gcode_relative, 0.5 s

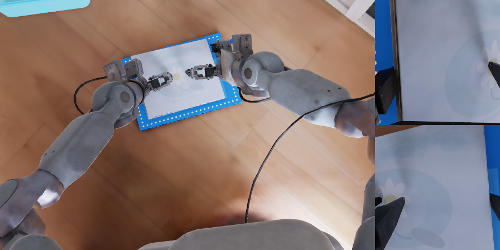R 530 -36 40, 31 45 -84, 15 -89 -42, 94. L 510 90 40, 37 -34 -87, 15 -90 41, 92. Camera 122 48 1438, 18 -2 -98, -11 -99 0

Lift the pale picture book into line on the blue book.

T1 G91 G1 X0.0 Y-18.9 Z8.0 A0.0 B-0.1 C0.1 S91.8
T2 G91 G1 X-3.0 Y9.6 Z-7.3 A9.1 B1.3 C0.1 S91.1
